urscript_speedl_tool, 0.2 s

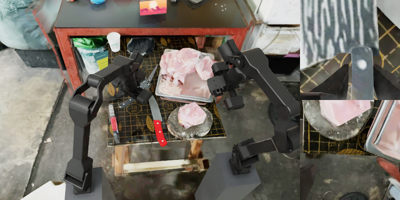R 275 727 575, -9 97 23, -22 -24 94, 85. L -76 872 668, 9 99 13, 80 0 -60, 19. Camera 941, 0 80 60, 100 0 0

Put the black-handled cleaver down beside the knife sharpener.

speedl(in_tool([0.000, 0.000, 0.000, 0.00, 0.00, 0.00]), a=5) # right
rq_move(3) # right
speedl(in_tool([-0.081, 0.116, 0.002, 0.15, 0.07, -0.63]), a=5) # left
rq_move(255) # left
